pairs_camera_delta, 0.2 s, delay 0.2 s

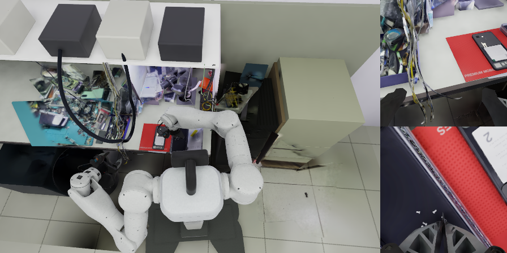R -93 68 1358, 2 47 88, -74 -58 33, 2. L -412 158 1176, 27 -41 87, 94 29 -16, 82. Camera 1257, -2 -47 -88

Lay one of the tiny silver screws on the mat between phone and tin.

R: position x=+1 y=-6 z=-13 grip=-2
